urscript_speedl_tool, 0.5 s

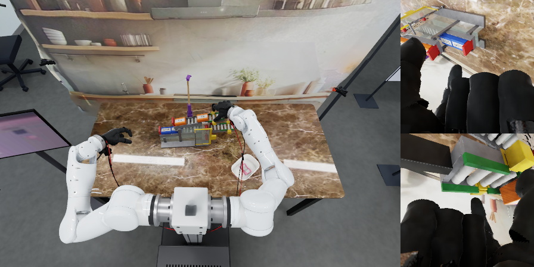R 101 1019 754, -63 78 -4, 6 0 -100, 53, tips -8 -106 213, 5 -179 200, -24 -127 100, -12 -128 91, 9 -120 81. L -372 995 574, 89 46 -1, -21 41 89, 45, tips -35 116 205, -20 168 199, -28 125 101, -16 123 93, 2 118 87. Camera 1264, 0 85 53, 100 0 0

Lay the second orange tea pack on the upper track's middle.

speedl(in_tool([-0.042, 0.000, -0.051, 0.00, 0.00, 0.00]), a=5) # right
rq_move(106) # right
set_thumb([0.000, 0.000, 0.000]) # right
set_index([0.000, 0.000, 0.000]) # right
set_middle([0.000, 0.000, 0.000]) # right
set_ring([0.000, 0.000, 0.000]) # right
set_little([0.000, 0.000, 0.000]) # right
speedl(in_tool([0.000, 0.000, 0.000, 0.00, 0.00, 0.00]), a=5) # left
rq_move(134) # left
set_thumb([0.000, 0.000, 0.000]) # left
set_index([0.000, 0.000, 0.000]) # left
set_middle([0.000, 0.000, 0.000]) # left
set_ring([0.000, 0.000, 0.000]) # left
set_little([0.000, 0.000, 0.000]) # left
